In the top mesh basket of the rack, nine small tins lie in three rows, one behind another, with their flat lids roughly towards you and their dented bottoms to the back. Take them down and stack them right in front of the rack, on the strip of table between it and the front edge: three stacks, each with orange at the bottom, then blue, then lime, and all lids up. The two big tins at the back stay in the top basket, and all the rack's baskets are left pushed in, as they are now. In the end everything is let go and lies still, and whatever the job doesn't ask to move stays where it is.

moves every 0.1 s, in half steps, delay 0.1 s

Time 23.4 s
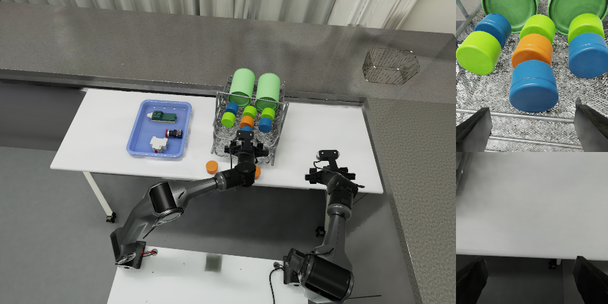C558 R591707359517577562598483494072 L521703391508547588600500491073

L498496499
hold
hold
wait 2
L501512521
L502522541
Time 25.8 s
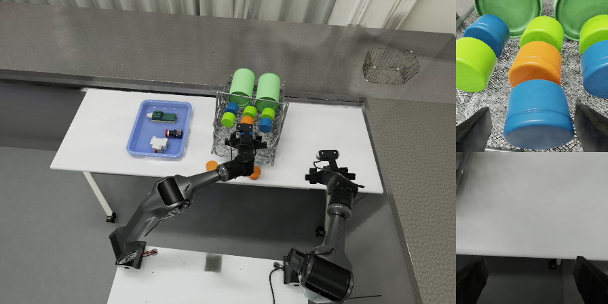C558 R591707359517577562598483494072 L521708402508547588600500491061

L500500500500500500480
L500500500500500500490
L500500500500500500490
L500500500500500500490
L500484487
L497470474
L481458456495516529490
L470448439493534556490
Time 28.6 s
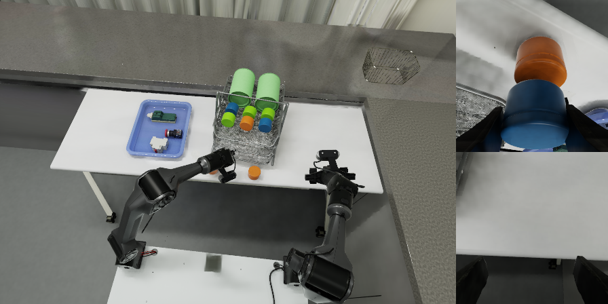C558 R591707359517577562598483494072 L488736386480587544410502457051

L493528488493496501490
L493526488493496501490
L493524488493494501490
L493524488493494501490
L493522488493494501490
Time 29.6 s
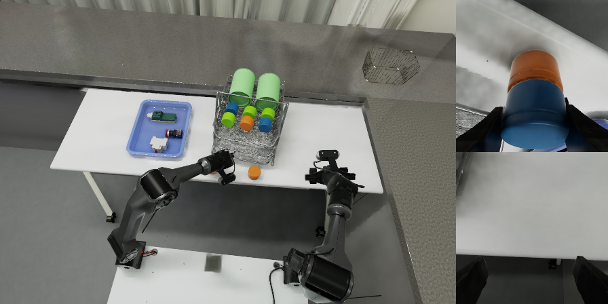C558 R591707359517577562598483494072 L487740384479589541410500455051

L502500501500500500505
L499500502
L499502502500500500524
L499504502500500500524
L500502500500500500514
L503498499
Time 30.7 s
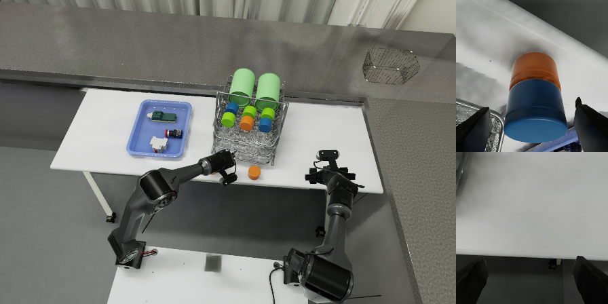C558 R591707359517577562598483494072 L490735382482589542416508446073

L561400494529412421500
L560408509529406412500
L560412518527406407500
L564414529526408404500
L569410537528410400500
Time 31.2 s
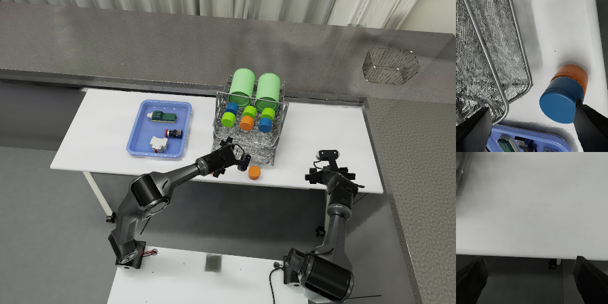C558 R591707359517577562598483494072 L500720383498586551482550415073

L570410545527414398500
L570410549524416394500
L570414554523420393500
L571420556521422392500
L568432562517430395500
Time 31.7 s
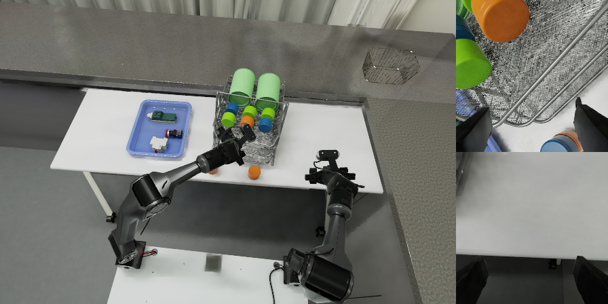C558 R591707359517577562598483494072 L510707393511573567567545440073

L568438566515436399500
L556456563514458425500
L546470557514476449500
L528474538513492473500
L517468524512500484500
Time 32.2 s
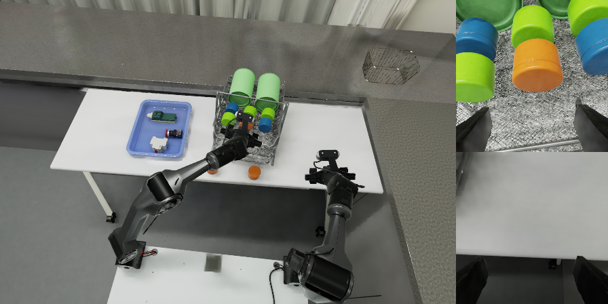C558 R591707359517577562598483494072 L519707403516564575595511470073

L514458511512504488500
L515452510513506491500
L514454507513506491500
L514456507512506493500
L511462505510506494500
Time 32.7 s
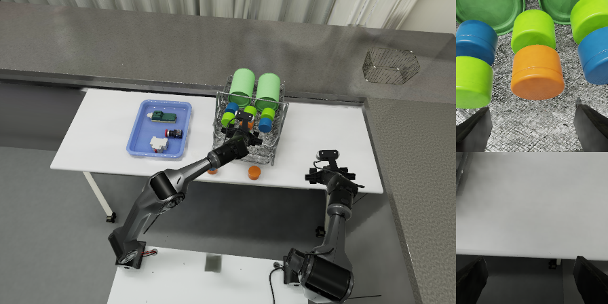C558 R591707359517577562598483494072 L520705405517562576595510470073

L505468503507504495500
L502478501506502496500
L500484500
L498494499
hold
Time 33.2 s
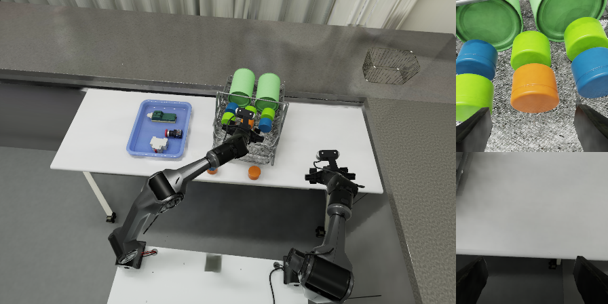C558 R591707359517577562598483494072 L520701405520558579595509469073

L501506498
L501506498
L501504498
L501504498
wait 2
L505516518
L511528537
L513538551
L512544554
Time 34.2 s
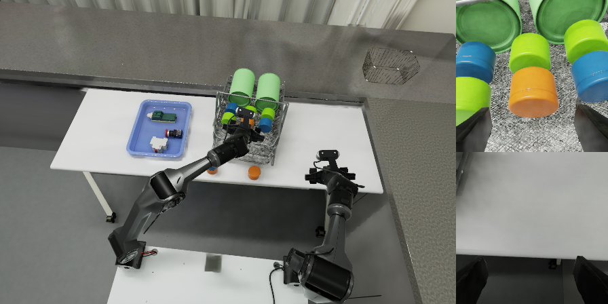C558 R591707359517577562598483494072 L522703409520558579595508470073

L508536544
L507526532
L505512518
L504504511
L502498505
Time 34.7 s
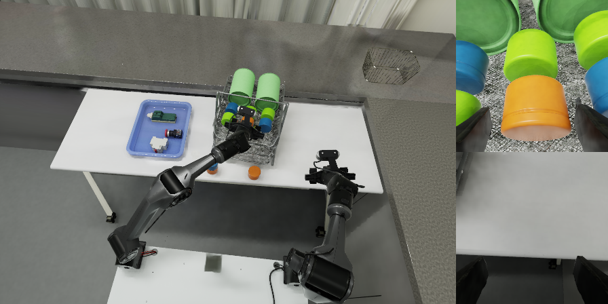C558 R591707359517577562598483494072 L523709415519559578595509470073

L502498505
L500498504
L500498504
L500500504
hold
hold
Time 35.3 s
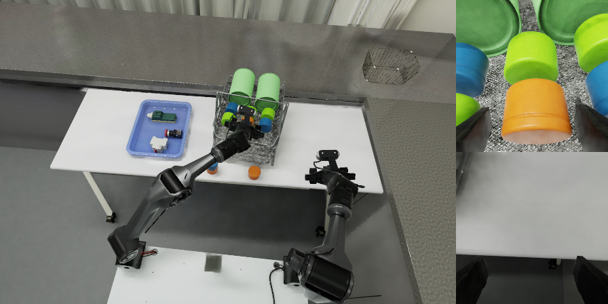C558 R591707359517577562598483494072 L523709415520559578595508470073

hold
hold
hold
L500498500500500500467
L500498500500500500467
L500500500500500500480
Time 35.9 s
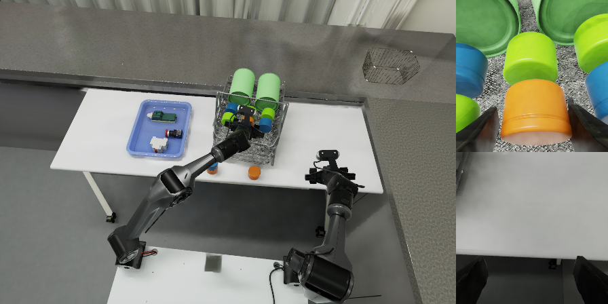C558 R591707359517577562598483494072 L523709415520559578595508469051

L500500500500498500490
L500500500500498500490
L498500499500500500490
L494484486
L491470473
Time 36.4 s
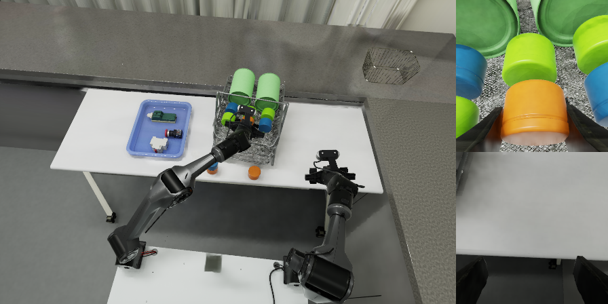C558 R591707359517577562598483494072 L523709415520559578595508469051

L481456442503518530490
L476446415506538556490
L476456397508560584490
L478474389510574596490
L477504396508580604490
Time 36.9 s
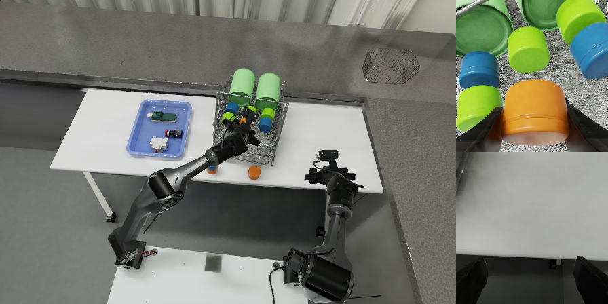C558 R591707359517577562598483494072 L518700401519563575573542447051

L476528402507584605490
L477552414502584606490
L479568423501586605490
L481588438497588603490
L480600448497588603490
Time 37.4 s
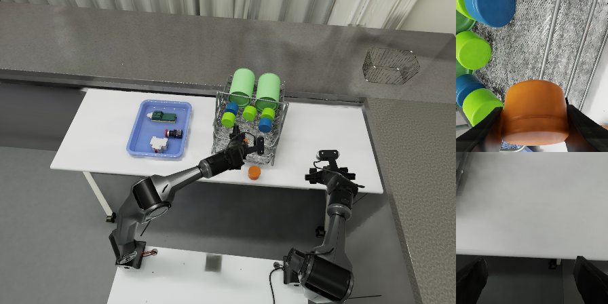C558 R591707359517577562598483494072 L514707385515573567488568428051

L481614462496590600490
L483622470496590600490
L487636481495592598490
L489644486493592597490
L488640497496582587490
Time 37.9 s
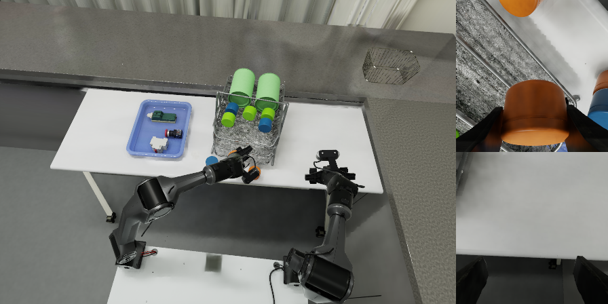C558 R591707359517577562598483495072 L511726381506580559414534463051

L488630503498570577490
L487610505501548554490
L488596503500530538490
L486574498498512523490
L485558495497504516490
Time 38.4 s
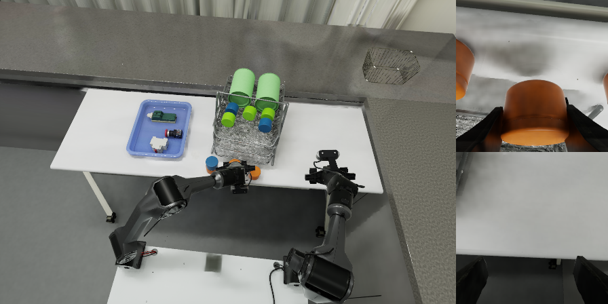C558 R591707359517577562598483495072 L512744383502581559400505498051

L482542491497498512490
L480534490496496509490
L478528490496494509490
L479528488496494509490
L478526490496494509490
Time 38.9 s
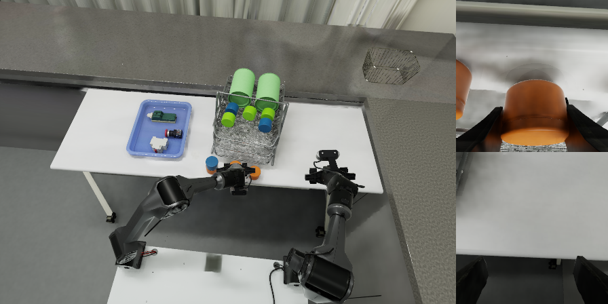C558 R591707359517577562598483495072 L513746383503580559400504500051

L478526490496494509490
L482522491497494510490
L487514494498496508490
L490508497499496506490
L495500497
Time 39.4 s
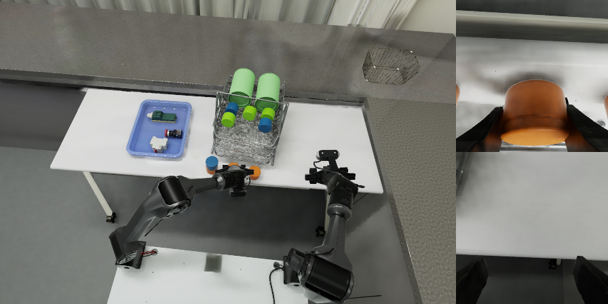C558 R591707359517577562598483495072 L510750383499581558400500497051

hold
hold
hold
hold
hold
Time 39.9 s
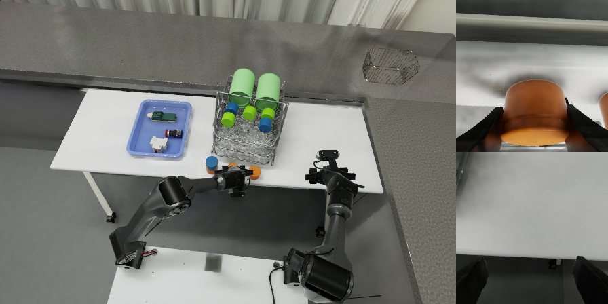C558 R591707359517577562598483495073 L510750382498581558400499497051

L502500501499500497506
hold
L502502501501500498516
L502504501501500498516
L503502499501500498510
hold
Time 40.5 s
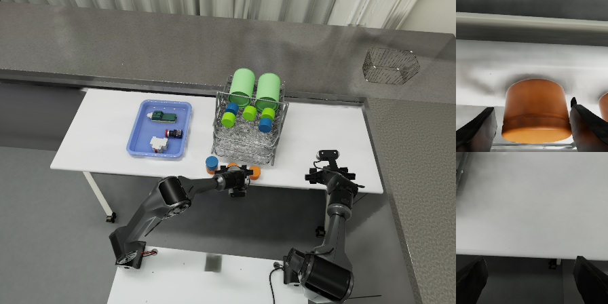C558 R591707359517577562598483495073 L510750382498581558400500496066

L503490484
L501478470
L499448464501480479500
L494422466504456460500
L489406486506430436500
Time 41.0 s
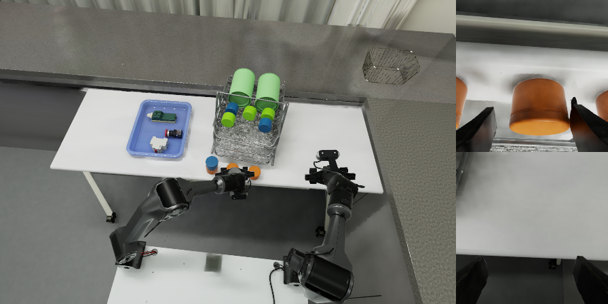C558 R591707359517577562598483495073 L511744378500581559401509488066

L486406502506416423500
L483412516506410414500
L483416525507408412500
L481416535508410410500
L478416545508410410500
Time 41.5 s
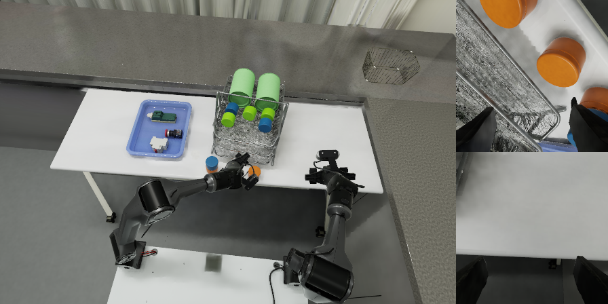C558 R591707359517577562598483495073 L509726379506575565444557440066

L481414553508412406500
L483412558508412404500
L483414563509414402500
L484416566509414402500
L483420572510416401500
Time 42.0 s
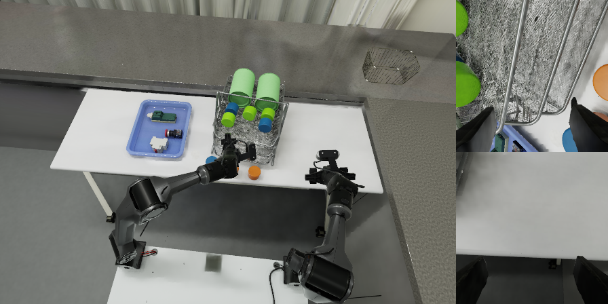C558 R591707359517577562598483495073 L506711389507568573530569434066

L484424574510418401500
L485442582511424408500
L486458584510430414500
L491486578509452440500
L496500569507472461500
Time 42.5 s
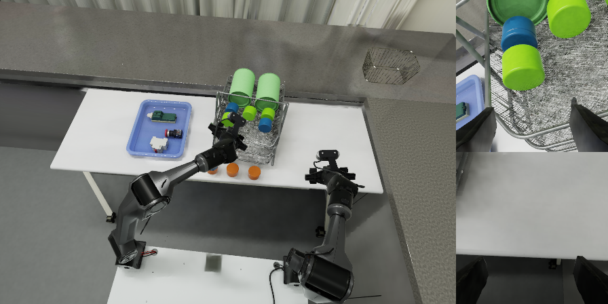C558 R591707359517577562598483495073 L503701403504560580590532472066

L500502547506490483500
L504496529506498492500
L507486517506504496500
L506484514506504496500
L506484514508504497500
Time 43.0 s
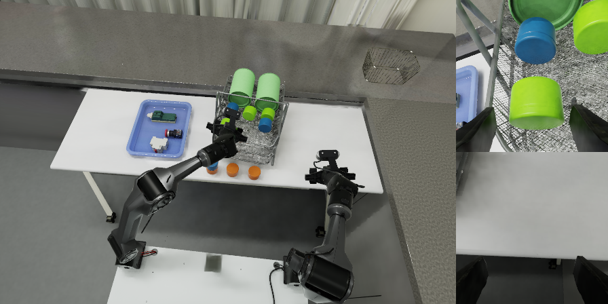C558 R591707359517577562598483495073 L502703408502560580594526478066

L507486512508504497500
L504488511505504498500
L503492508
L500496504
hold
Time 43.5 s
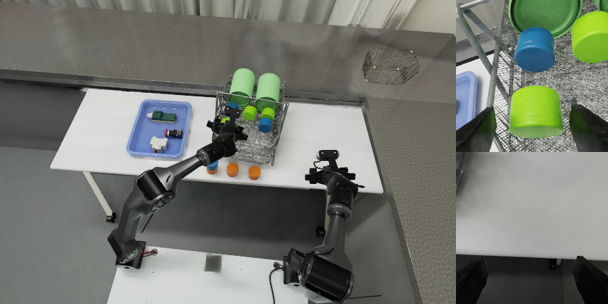C558 R591707359517577562598483495073 L503702409504558582594525477066

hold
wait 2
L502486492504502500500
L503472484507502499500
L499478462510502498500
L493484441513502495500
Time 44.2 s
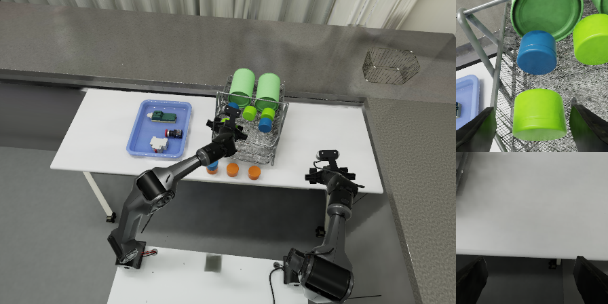C558 R591707359517577562598483495073 L502700408504555583593527477066

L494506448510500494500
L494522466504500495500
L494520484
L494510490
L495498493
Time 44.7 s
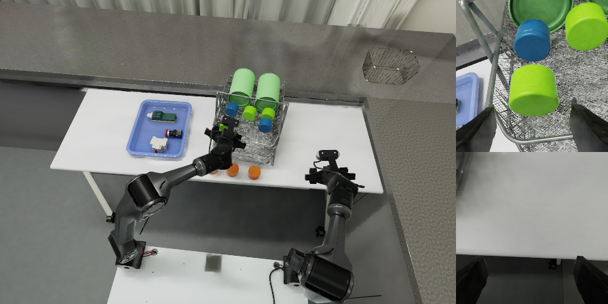C558 R591707359517577562598483495073 L502703402507552585593527476066

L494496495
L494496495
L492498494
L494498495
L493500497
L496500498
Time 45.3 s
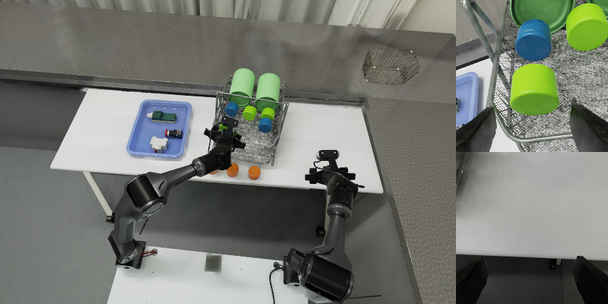C558 R591707359517577562598483495073 L502702402507552585594526477066

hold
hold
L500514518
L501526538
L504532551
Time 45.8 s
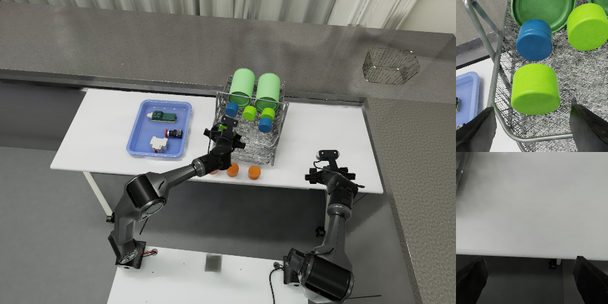C558 R591707359517577562598483495073 L501703403506552585594526478066

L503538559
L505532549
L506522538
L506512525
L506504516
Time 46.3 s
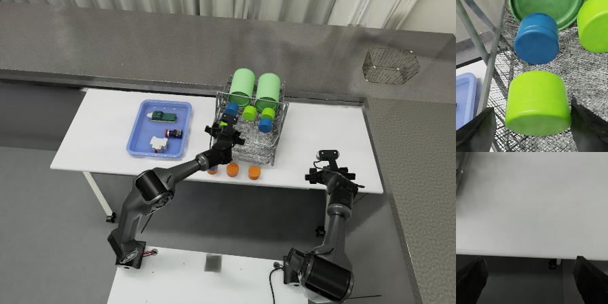C558 R591707359517577562598483495073 L501709410505552585594526479066

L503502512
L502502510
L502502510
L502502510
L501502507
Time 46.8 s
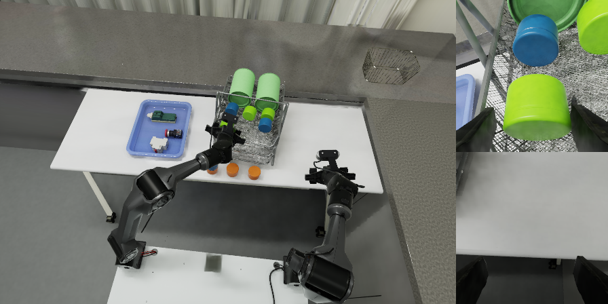C558 R591707359517577562598483495073 L502709411505552585594526478066

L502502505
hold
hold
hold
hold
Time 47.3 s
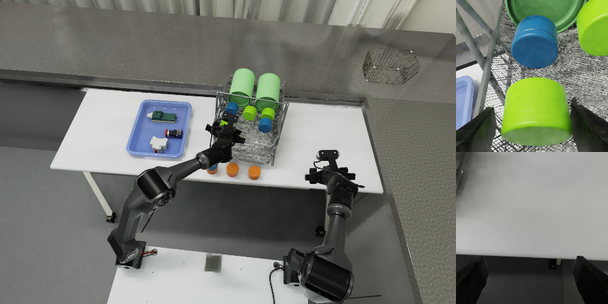C558 R591707359517577562598483495073 L502709412506552585594526478066

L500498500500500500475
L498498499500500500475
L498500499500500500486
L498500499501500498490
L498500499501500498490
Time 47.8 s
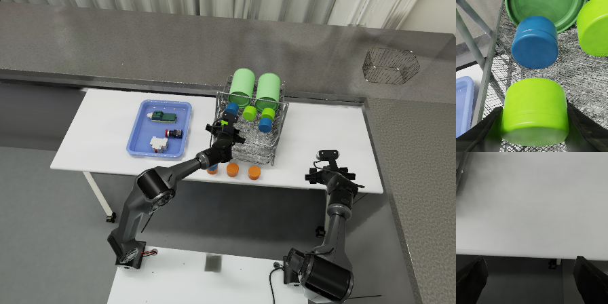C558 R591707359517577562598483495073 L502709412506552585594526477051

L498500499500500500490
L495486487
L493472477
L487458454487486476490
L482446436477474451490
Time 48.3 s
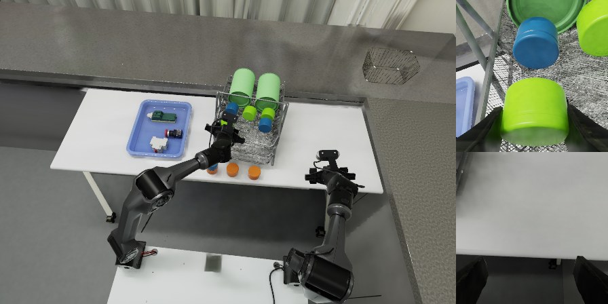C558 R591707359517577562598483495073 L501707410507552585595524478051

L476462426461458428490
L474482425450446414490
L474508430441440410490
L475524437437436410490
L475536446433432412490
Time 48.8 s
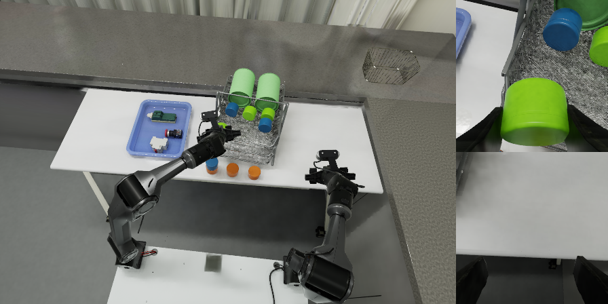C558 R591707359517577562598483495073 L495701396511572568594469517051

L480544450432430416490
L487550454430426420490
L492554456427426421490
L498558463426422422490
L502560468425422424490
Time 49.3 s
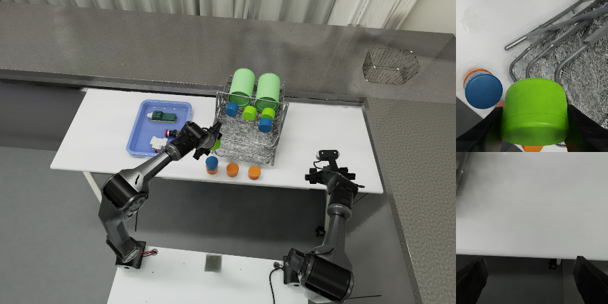C558 R591707359517577562598483495073 L488709388524588540545453576051

L508562475426420427490
L514562480427420430490
L519560487436428438490
L521562493444436446490
L523564498457454459490
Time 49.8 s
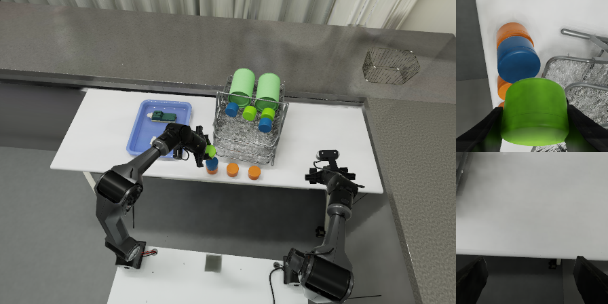C558 R591707359517577562598483495073 L485720384543588520487485598051

L523564498468468469490
L525552499479480479490
L523542498485488484490
L522528500490490489490
L521518499490492489490
